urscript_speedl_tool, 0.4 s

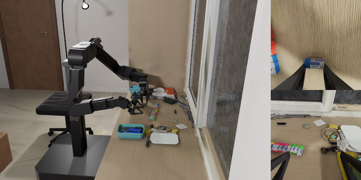R 45 708 1538, 94 34 -10, -9 -3 -100, 99. L 77 790 1856, 6 98 -19, -97 10 21, 34. Camera 813, 0 34 94, 100 0 0

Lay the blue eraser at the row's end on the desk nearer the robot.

speedl(in_tool([0.000, 0.000, 0.000, 0.00, 0.00, 0.00]), a=5) # right
rq_move(3) # right
speedl(in_tool([-0.001, 0.001, 0.011, 0.01, 0.02, 0.01]), a=5) # left
rq_move(108) # left
